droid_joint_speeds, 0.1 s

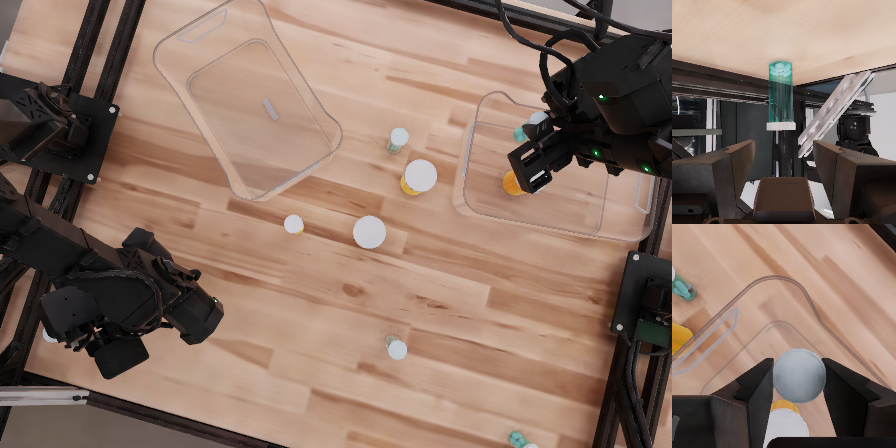R joints -27 78 58 -43 6 12, 161 -178 148, 29 35 -89, 77 -64 0, 25. L joints -33 110 53 -58 63 118, -255 345 78, -64 64 -42, -71 -70 1, 47. Camera -69 23 726, 7 2 -100, 27 -96 1

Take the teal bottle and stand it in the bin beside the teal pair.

[0.06, 0.06, -0.24, 0.26, 0.06, 0.03, 1.00, -0.07, 0.10, -0.08, 0.28, 0.03, -0.12, 0.40]
